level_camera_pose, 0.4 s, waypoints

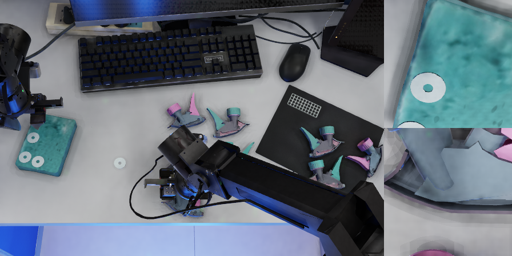R 33 848 272, -21 96 17, 98 20 9, 34. L -277 782 375, 0 100 -1, 99 0 11, 32. Camera 870, 6 90 44, 100 -7 0
R508712318479596517598520509034 L431695344500600499599500511032

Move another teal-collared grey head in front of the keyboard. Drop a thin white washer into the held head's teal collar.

R509710318480597516598519508045
